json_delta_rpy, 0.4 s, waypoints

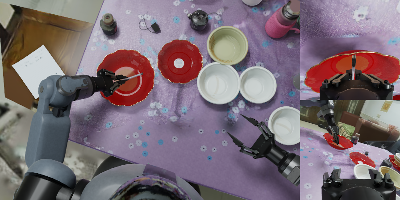R 318 -193 130, 40 85 -34, 89 -27 37, 68. L 379 196 17, 49 -50 -71, 79 61 11, 8. Camera 119 24 1186, 18 6 -98, 31 -95 0

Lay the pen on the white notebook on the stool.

{"right": {"position": {"x": -0.1, "y": 0.0, "z": -0.2}, "grip": 0.65}, "left": {"position": {"x": -1.5, "y": -1.4, "z": 34.3}, "rotation": {"roll": -0.1, "pitch": 0.3, "yaw": 0.2}, "grip": 0.00}}
